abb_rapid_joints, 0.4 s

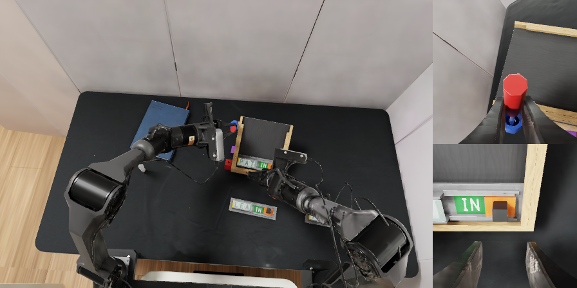R joints 40 97 -48 -38 36 78, 299 -154 91, 40 -9 -91, -16 -99 2, 38. L joints -22 112 -66 77 -40 -15, 411 -8 197, 40 -83 -39, -82 -13 -56, 14. Camera -15 18 1012, 41 2 -91, 5 -100 1
T_ROB_R: MoveAbsJ [40.3,97.1,-47.9,-37.5,36.0,78.2], vmax, fine, tool0;
T_ROB_R: g_MoveTo 37.6;
T_ROB_L: MoveAbsJ [-22.4,111.8,-66.3,76.6,-39.6,-15.1], vmax, fine, tool0;
T_ROB_L: g_MoveTo 13.6;

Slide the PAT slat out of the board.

T_ROB_R: MoveAbsJ [40.6,96.9,-48.4,-46.0,35.3,85.2], vmax, fine, tool0;
T_ROB_R: g_MoveTo 37.9;
T_ROB_L: MoveAbsJ [-22.4,111.8,-66.1,76.7,-38.5,-15.5], vmax, fine, tool0;
T_ROB_L: g_MoveTo 0.0;
